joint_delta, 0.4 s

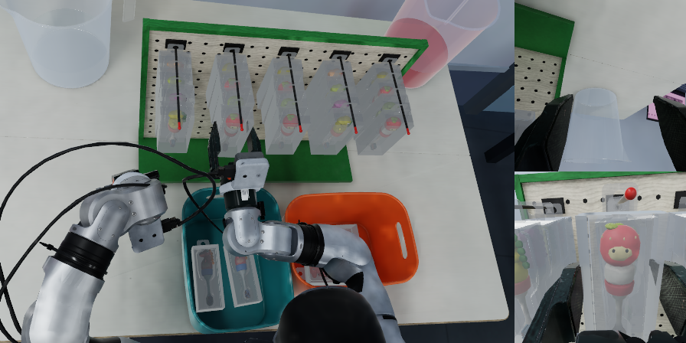R joints -85 -14 60 0 64 12 -79, 385 63 287, 98 9 17, 10 -100 -1, 49. L joints -115 87 -87 0 9 -44 -76, 308 230 214, 43 18 -89, -36 93 1, 61. Camera 8 211 978, 39 -24 -89, -7 -97 23

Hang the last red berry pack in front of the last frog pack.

R511514476531475517524460 L500500500500500500500499
